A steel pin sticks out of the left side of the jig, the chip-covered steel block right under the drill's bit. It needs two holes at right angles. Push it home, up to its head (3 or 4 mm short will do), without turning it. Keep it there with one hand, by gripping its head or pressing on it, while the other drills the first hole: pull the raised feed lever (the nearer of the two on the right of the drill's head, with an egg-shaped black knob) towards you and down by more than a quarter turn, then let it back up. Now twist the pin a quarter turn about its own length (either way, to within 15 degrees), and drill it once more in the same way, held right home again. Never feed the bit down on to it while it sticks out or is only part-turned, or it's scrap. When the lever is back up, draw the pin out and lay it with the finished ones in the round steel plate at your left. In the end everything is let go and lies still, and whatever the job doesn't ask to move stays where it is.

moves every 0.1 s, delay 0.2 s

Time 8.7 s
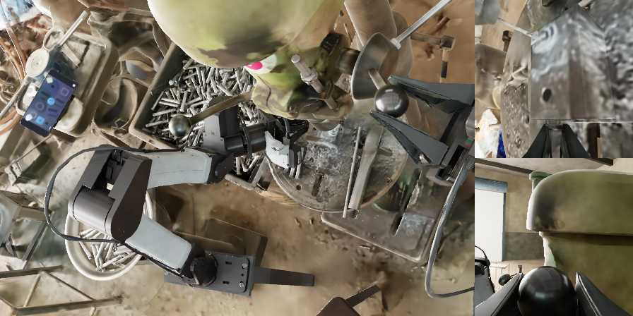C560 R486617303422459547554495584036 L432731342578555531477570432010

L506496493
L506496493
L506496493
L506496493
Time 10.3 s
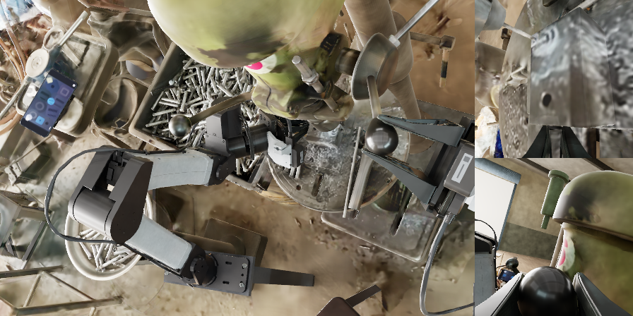C560 R481625294416460537551467579036 L433731342577556532478569431010

R488546481526500485500 L506496493
R489547483526500485500 L506496493
R491549485526500486500 L506496493
R493550487526501486500 L506496493
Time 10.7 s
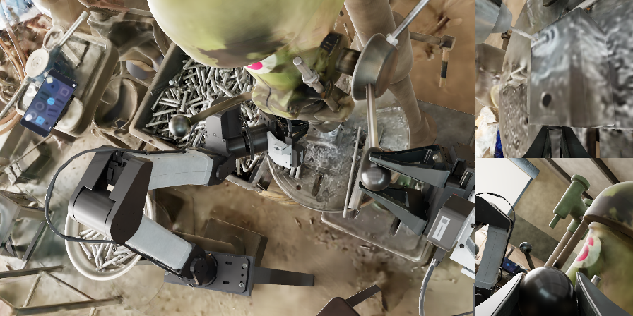C560 R477635286411464527544441567036 L433731342577556532478569431010

R494551491525502486500 L506496493
R496552495525502486500 L506496493
R498553499525502486500 L506496493
R499554501525502486500 L506496493
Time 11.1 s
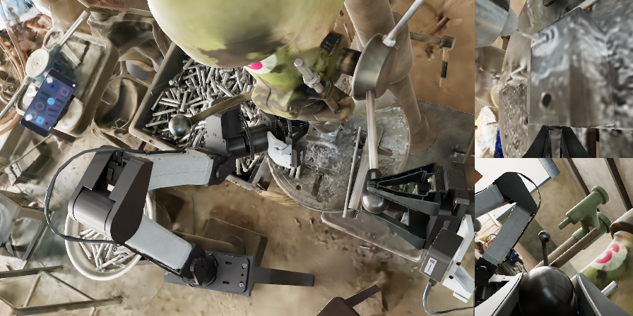C560 R475647282406472518534419549036 L433731342577556532478569431010

R501554505524503486500 L506496493
R503555509524503487500 L506496493
R505554514524504487500 L506496493
R506554517523505488500 L506496493
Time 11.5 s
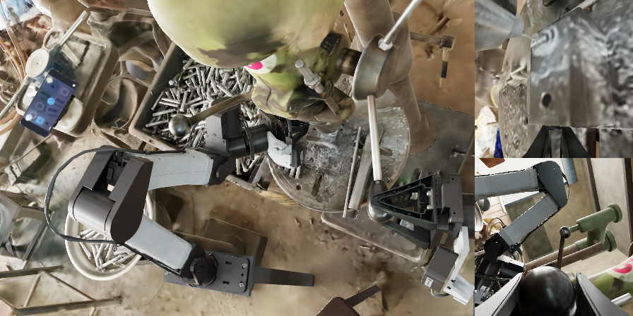C560 R474661281402482511520405525036 L433731342577556532478569431010

R509552522522507490500 L506496493
R511552527521508491500 L506496493
R510541525514509494500 L506496493
R512539530514513496500 L506496493
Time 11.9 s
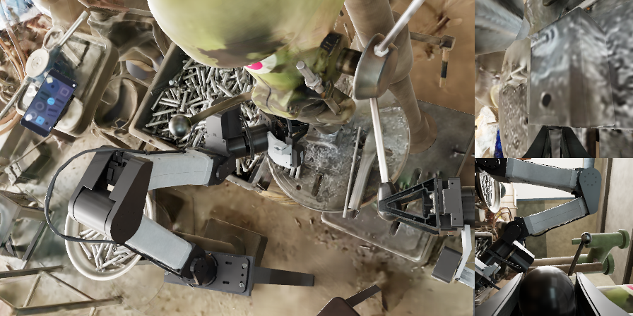C560 R475675284400494504506400497036 L433731342577556532478569431010

R514539535514516497500 L506496493
R513534533510517498500 L506496493
R515532538510519498500 L506496493
R518532544510521498500 L506496493
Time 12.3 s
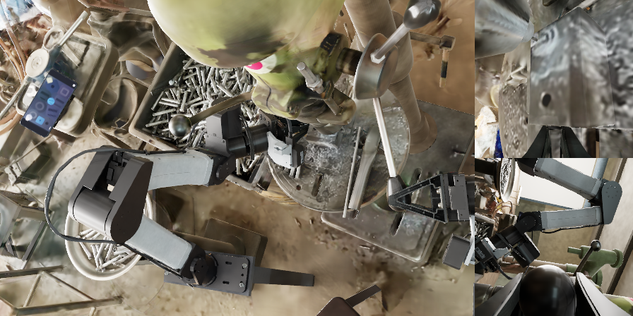C560 R478685289400499501501403475035 L433731342577556532478569431010

R516527541508520498500 L506496493
R512518532501518499500 L506496493
R508510524497516500500 L506496493
R502499510487513502500 L506496493
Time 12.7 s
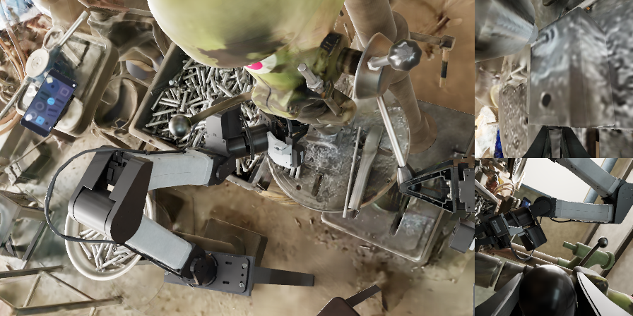C560 R481693295400500506497409458036 L433731342577556532478569431010

R496489498479510503500 L506495493
R495488497478510504500 L506496493
R494484494476509504500 L506495493
R492481491473508505500 L506495493
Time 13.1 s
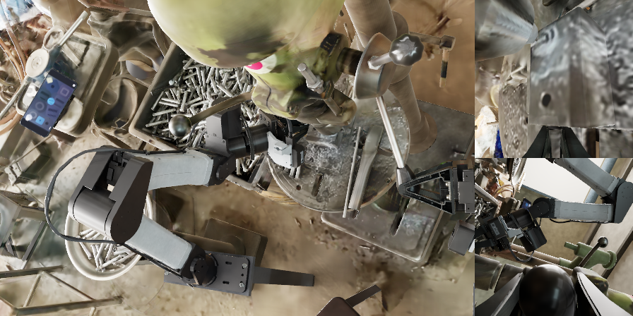C560 R480691293400500506498407463036 L433731342577556532478569431010

R494483494475509505500 L506495493
R494480495474509506500 L506495493
R494478495471509508500 L506496493
R495481497474508507500 L506495493
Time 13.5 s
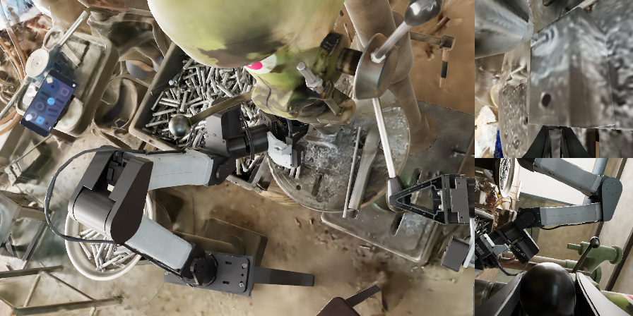C560 R478683288400498504501403476035 L433731342577556532478569431010

R495479498472507509500 L506496493
R495474498470505510500 L506495493
R495467498467504512500 L506495493
R495465499465503513500 L506495493
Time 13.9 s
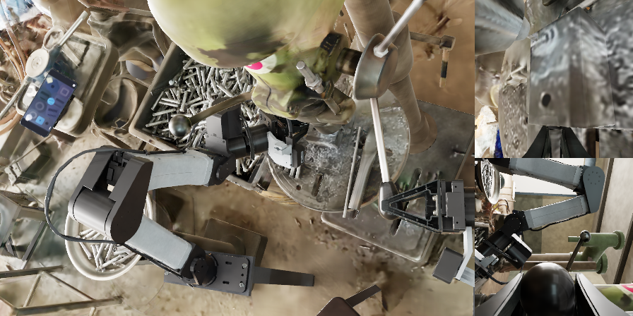C560 R476675284401493507507400493035 L433731342576556532478569431010

R497463500466502514500 L506495493
R498463502466501514500 L506495493
R499463504467500514500 L506495493
R500463506467499514500 L506495493
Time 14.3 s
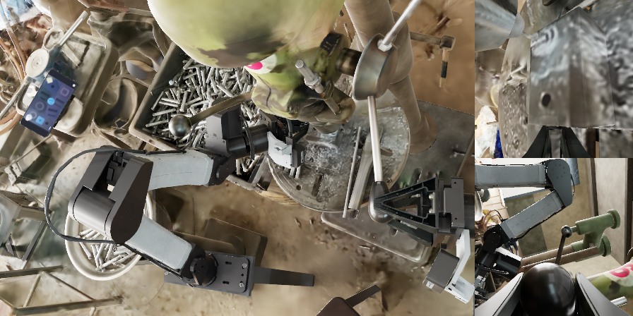C560 R474660281403482512521404520035 L433731342576556532478569431010

R501463508467499515500 L506495493
R502463510467499515500 L506495493
R504464513467499515500 L506496493
R505465514467498515500 L506496493501502498491
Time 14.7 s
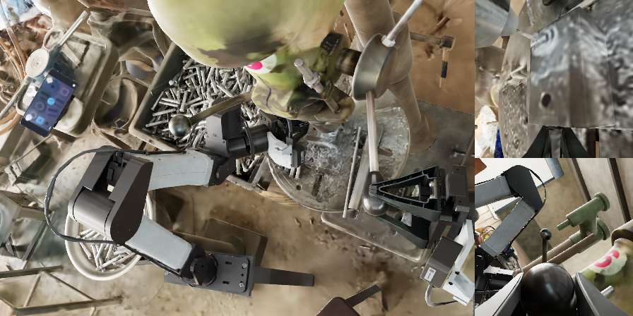C560 R475647282406472518533416543035 L433731342576556532478569431010

R506466516467498516500 L506496493500502498491
R507467518468497516500 L506496493500502498491
R508469520468496516500 L506496493500502498491
R509470522468496515500 L506496493500502498491
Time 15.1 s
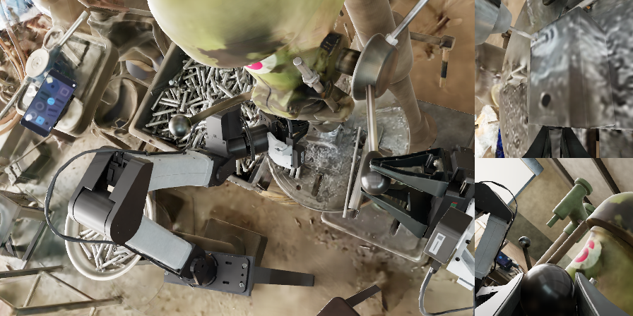C560 R478634287411464528545436562035 L433731342576556533479570431010

R510472524468496515500 L506496493500502498491
R511474524469496516500 L506496493500502498491
R507483516476496513500 L506496493500502498491
R506487516478496512500 L506496493499503498491
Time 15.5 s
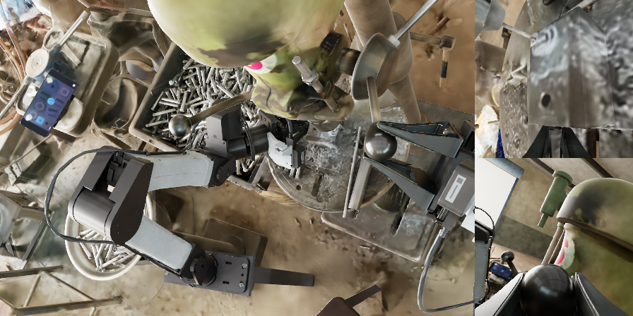C560 R481625293416461537552457574035 L433731342576556533479570432010

R506489515480496511500 L506496493499503498491
R506489515481495510500 L506496493500503498491
R505491513483495509500 L506495493500503498491
R503494509486495508500 L506496493499503498491
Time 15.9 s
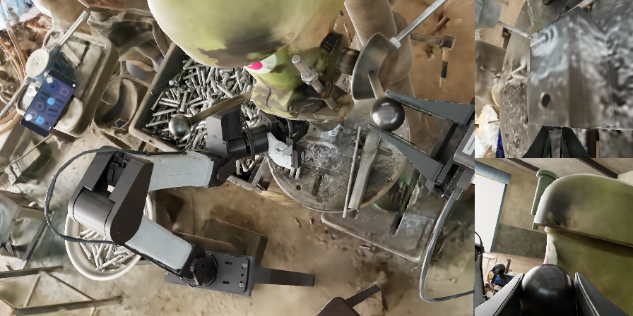C560 R485619300420459544556478580035 L433731342576556533479570432010

R501497504489496506500 L506496494492503499491
R500497504490497506500 L506495494484503501491
R500497503490497506500 L506495495479504501491
R501497503491497506500 L507495496478505500491
